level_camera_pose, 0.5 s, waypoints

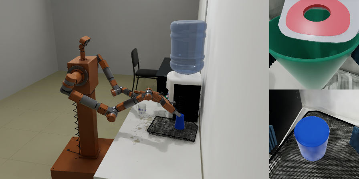R 321 783 1644, 76 64 12, 15 1 -99, 88. L 289 807 1949, 94 31 15, 16 0 -99, 88. Base. Camera 922, 0 34 94, 100 0 0
R580696661576564512515501401088 L572702737594531515516500401088 B500500500

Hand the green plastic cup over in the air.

L575702737594530515515500401088
